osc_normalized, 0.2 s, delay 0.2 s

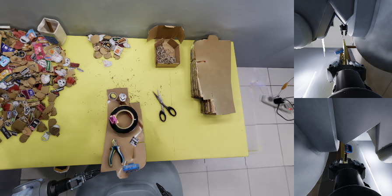R 43 -121 0, 77 64 0, 0 1 100, 22. L 118 135 3, 31 -95 0, 0 0 -100, 21. Camera 306 3 703, 18 -12 -98, -3 -99 11

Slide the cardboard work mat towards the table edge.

[0.000, 0.000, 0.000, 0.000, 0.000, 0.000, 0.58, 0.007, -0.034, 0.000, 0.000, 0.000, 0.000, 0.66]
